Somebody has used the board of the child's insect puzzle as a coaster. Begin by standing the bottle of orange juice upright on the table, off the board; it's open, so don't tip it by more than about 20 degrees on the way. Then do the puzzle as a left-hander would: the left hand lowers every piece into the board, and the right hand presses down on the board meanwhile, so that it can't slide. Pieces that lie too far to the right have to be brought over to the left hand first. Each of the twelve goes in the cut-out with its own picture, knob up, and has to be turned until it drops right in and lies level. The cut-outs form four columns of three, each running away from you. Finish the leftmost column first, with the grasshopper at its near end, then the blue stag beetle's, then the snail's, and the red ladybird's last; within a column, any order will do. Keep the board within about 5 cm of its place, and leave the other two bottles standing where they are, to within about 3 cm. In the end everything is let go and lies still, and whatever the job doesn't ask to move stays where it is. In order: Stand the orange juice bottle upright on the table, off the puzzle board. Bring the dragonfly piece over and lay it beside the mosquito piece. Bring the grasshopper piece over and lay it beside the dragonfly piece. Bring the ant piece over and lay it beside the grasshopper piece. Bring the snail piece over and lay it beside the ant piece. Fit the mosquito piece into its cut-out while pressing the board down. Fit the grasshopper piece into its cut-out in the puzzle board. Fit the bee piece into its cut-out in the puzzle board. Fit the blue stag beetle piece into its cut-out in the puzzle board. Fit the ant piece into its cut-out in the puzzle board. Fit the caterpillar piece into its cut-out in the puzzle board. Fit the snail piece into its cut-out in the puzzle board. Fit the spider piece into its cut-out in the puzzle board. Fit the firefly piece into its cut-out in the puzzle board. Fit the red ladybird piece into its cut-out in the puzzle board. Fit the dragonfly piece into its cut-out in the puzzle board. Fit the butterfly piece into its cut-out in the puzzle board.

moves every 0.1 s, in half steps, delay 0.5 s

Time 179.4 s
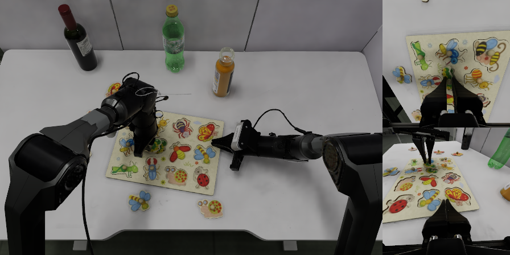C564 R516713340416547526530500595000 L470710336499599488520512597011

R507514496497500494500 L513492501
R507514496497502494500 L513492501
R507514496497502494500 L511492503
R507516496497502494500 L509494503
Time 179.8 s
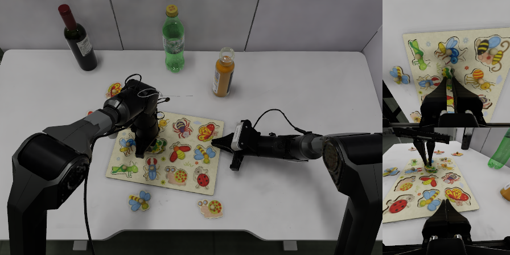C564 R516713340416547526530500595000 L471711336499599488520512597011

R507516496497500494500 L504496501
R507514496497500494500
R507514496497500494500
R507514496497502494500
R507514496497502494500
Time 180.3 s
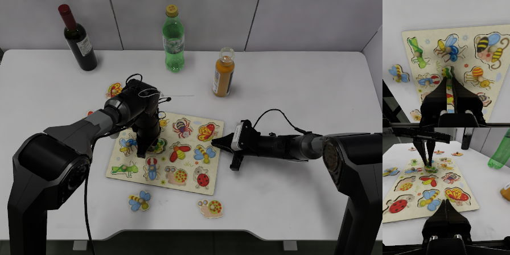C564 R516713340416547526530500595000 L472711336501599488520511597011

R507514496497502494500 L500508497499506501490
R507516496497500494500 L500516494499512501490
R507514496497500494500 L500516494499512501490
R507514496497500494500 L498516496499510501490
R507514496497502494500 L497516497499506501490
R507514496497502494500 L496514499
R507516496497502494500 L496514499
R507516496497500494500 L496512499
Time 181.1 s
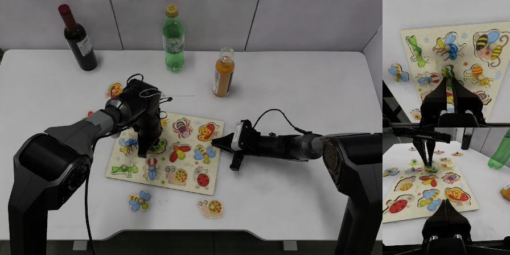C564 R516713340416547526530500595000 L473711336501599489522511597011

R507514496497500494500 L497510500
R507516496497500494500 L497510500
R507514496497502494500 L499510501
R507514496497502494500 L499512501
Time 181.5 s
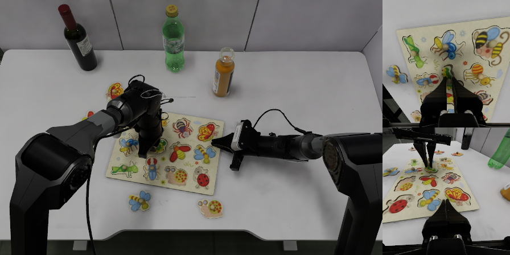C564 R516713340416547526530500595000 L474712336501599489524511597011

R507514496497502494500 L500512503
R507516496497500494500 L500510503
R507516496497500494500 L500508503
R507514496497500494500 L500506506503502500490
R507514496497502494500 L503504506506502497490
R507514496497502494500 L502508504510502493490
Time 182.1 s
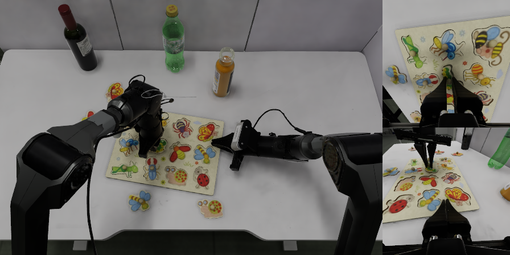C564 R516713340416547526530500595000 L474712337501599489524511597011

R507514496497502494500 L500510503513504493490
R507516496497500494500 L500510503514504491490
R507516496497500494500 L500510500513502493490
R507516496497500494500 L500510500508502494490
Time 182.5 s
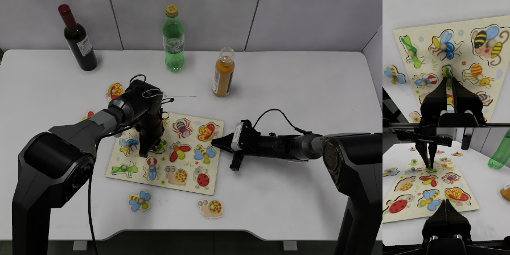C564 R516713340416547526530500595000 L474713337501599489524511597011

R507514496497502494500 L500508500504500496490
R507514496497502494500 L501506501
R507514496497502494500 L500506500
R507516496497500494500 L500506500
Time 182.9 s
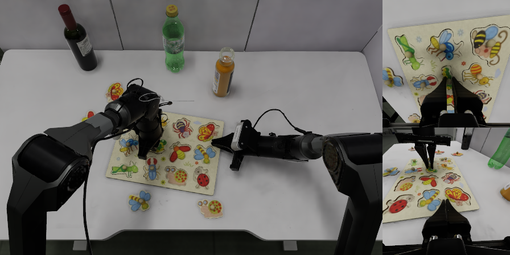C564 R516713340416547526530500595000 L474713337504600494525504597011

R507516496497500494500 L500506500
R507514496497500494500 L500506500
R507514496497502494500 L500506500
R507514496497502494500 L500506500
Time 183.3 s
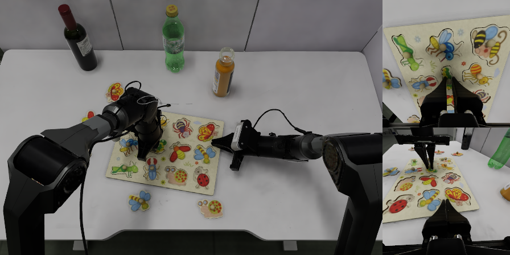C564 R516713340416547526530500595000 L474713337505600497525502597011

R507514496497502494500 L501504501
R507516496497500494500 L500504500
R507516496497500494500 L500504500
R507514496497500494500
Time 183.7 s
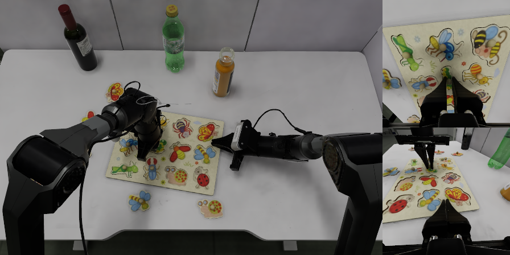C564 R516713340416547526530500595000 L474714337506600497525501597011

R507514496497502494500
R507514496497502494500
R507514496497502494500
R507516496497500494500
R507516496497500494500 L500504500500500500517
R507514496497500494500 L500504500500500500517
R507514496497502494500 L500494500500500500513
R507514496497502494500 L496484496
R507514496497502494500 L494456494
R507516496497500494500 L494430494
R507516496497500494500 L514424474499512504500
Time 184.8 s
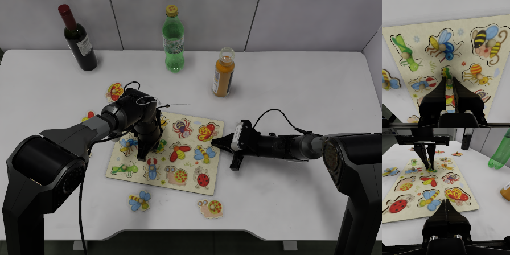C564 R516713340416547526530500595000 L474714338507600498525500597019

R507514496497500494500 L534428455502524504500
R507514496497502494500 L536448451500526506500
R507514496497502494500 L540466444500530506500
R507514496497502494500 L538476440502532507500
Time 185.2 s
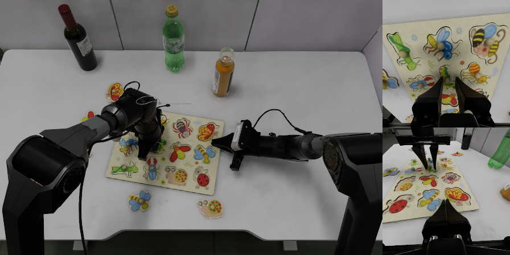C564 R516713340416547526530500595000 L475713338508600498525500597026

R507516496497500494500 L534482444502532507500
R507516496497500494500 L538484442502534507500
R507514496497500494500 L542484441502536507500
R507514496497502494500 L537482447504532507500
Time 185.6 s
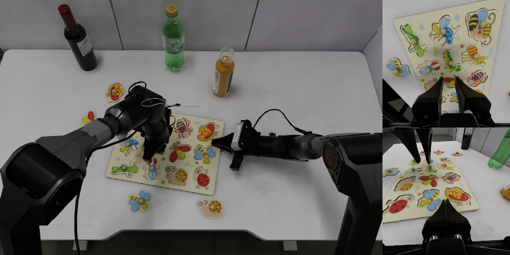C564 R516713340416547526530500595000 L481704332508600498534499594026

R507514496497502494500 L537482444504534507500
R507514496497502494500 L538484442504534507500
R507516496497500494500 L536484448504532507500
R507516496497500494500 L540484447504532507500
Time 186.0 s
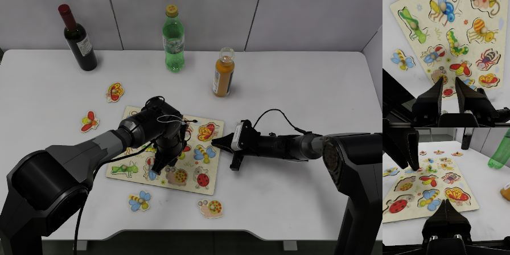C564 R516713340416547526530500595000 L490704323507600497550500587026

R507514496497500494500 L543484447504534507500
R507514496497502494500 L538486451504532507500
R507514496497502494500 L534494452503530508500
R507514496497502494500 L529498458503528508500
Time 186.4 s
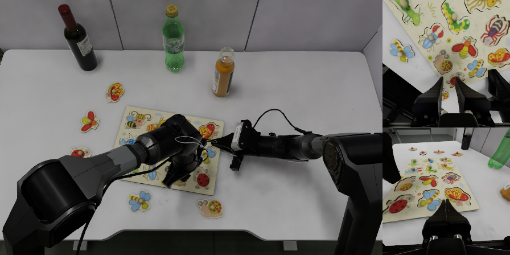C564 R516713340416547526530500595000 L499704314505600497564499576026

R507516496497500494500 L525500465503524508500
R507516496497500494500 L519498471502520507500
R507514496497500494500 L512496478502516507500
R507514496497502494500 L504494487503512506500
